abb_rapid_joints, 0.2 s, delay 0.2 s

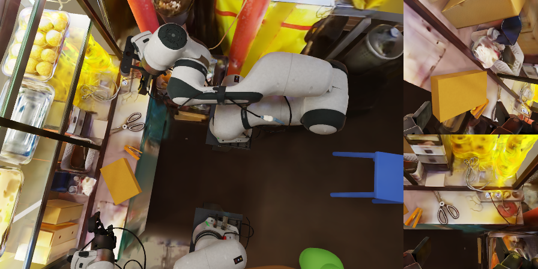R joints -2 -64 -8 -163 -6 126 -6, 346 -336 348, 45 -1 -89, 0 -100 2, 89. L joints -62 -72 85 -159 65 143 -69, 440 223 187, 39 -52 -76, 44 -63 65, 89. Camera 72 -14 1168, 3 -17 -99, -99 -15 0
T_ROB_R: MoveAbsJ [-2.0,-63.6,-8.3,-162.9,-5.8,126.3,-6.1], vmax, fine, tool0;
T_ROB_R: g_MoveTo 89.2;
T_ROB_L: MoveAbsJ [-62.2,-72.3,85.1,-159.1,65.2,143.4,-68.6], vmax, fine, tool0;
T_ROB_L: g_MoveTo 89.2;

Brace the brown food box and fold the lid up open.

T_ROB_L: MoveAbsJ [-76.8,-73.7,102.1,-158.3,79.6,147.7,-84.7], vmax, fine, tool0;
